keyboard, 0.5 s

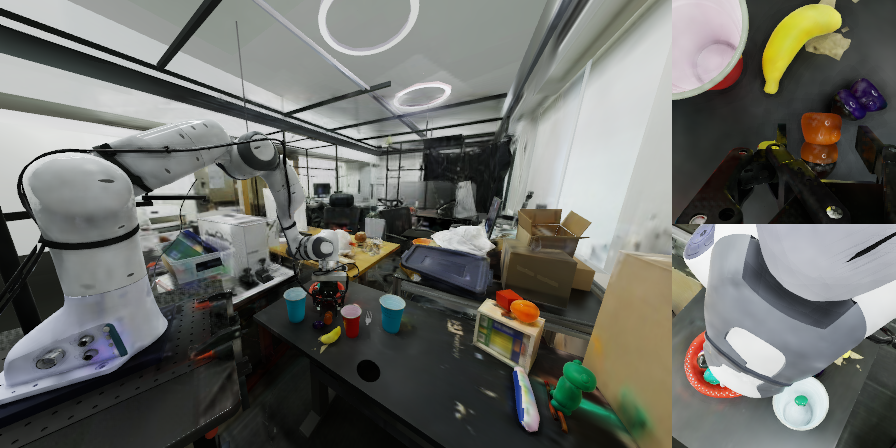R -37 526 681, -1 93 -37, -100 0 4, 60. Camera 559, 0 21 98, 100 1 0

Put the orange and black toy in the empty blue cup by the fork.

> f4 s1
